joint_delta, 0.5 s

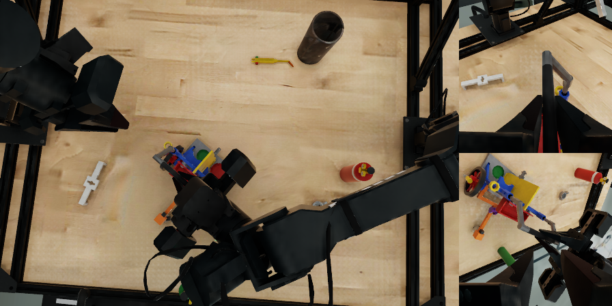R joints -6 71 81 -59 10 -101, 65 -145 307, 24 62 -75, -10 79 61, 21. L joints 30 123 109 -40 52 47, 131 -62 213, -52 -69 -50, -80 60 0, 9. Camera 148 21 756, -12 -1 -99, -7 100 0

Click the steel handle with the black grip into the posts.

R500500500500500500501 L500500478523499501491
